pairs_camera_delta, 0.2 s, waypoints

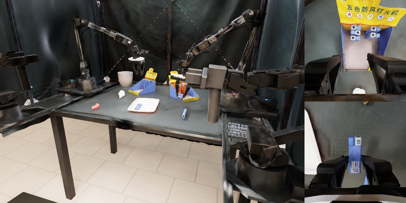R 156 -32 972, -16 93 33, 97 22 -14, 24. L -93 -206 1291, 27 83 49, 65 22 -73, 46. Camera 350, 0 -95 -32

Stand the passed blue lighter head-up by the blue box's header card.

R: position x=-38 y=-27 z=+8 rotation rx=+3.7 ry=-9.0 rz=+6.1 grip=-24 | L: position x=+13 y=-13 z=-40 rotation rx=+0.1 ry=+9.2 rz=-2.0 grip=+1
